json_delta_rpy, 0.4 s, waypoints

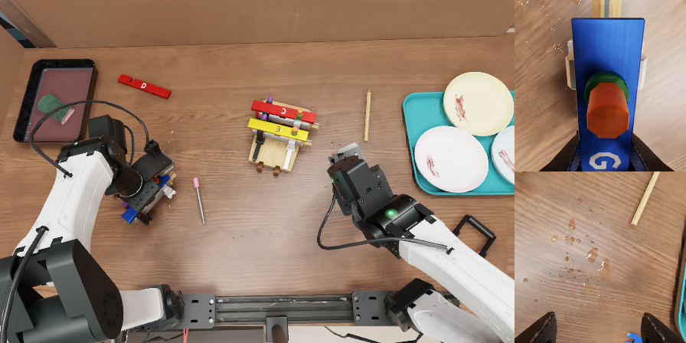R 272 -173 122, 59 -19 -78, 26 -88 40, 52. L 252 312 87, -2 0 -100, -62 -79 1, 26. Camera 63 38 795, 33 2 -95, -2 -100 -3

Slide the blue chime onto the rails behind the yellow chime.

{"right": {"position": {"x": 25.0, "y": -70.1, "z": 35.3}, "rotation": {"roll": 20.4, "pitch": 11.8, "yaw": -13.5}, "grip": 0.55}, "left": {"position": {"x": 21.5, "y": -119.8, "z": 15.2}, "rotation": {"roll": -0.2, "pitch": -1.7, "yaw": -30.2}, "grip": 0.00}}
